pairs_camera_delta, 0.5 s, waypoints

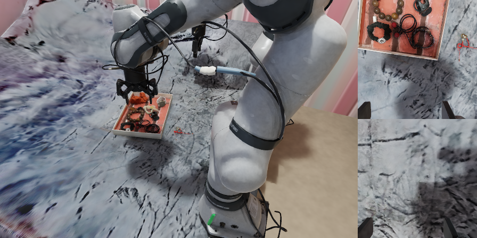R 105 -375 1276, -1 76 66, 31 -62 72, 89. L -156 -62 871, 1 75 66, 100 -1 0, 89. Camera 767, 0 -76 -66

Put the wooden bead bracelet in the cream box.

done
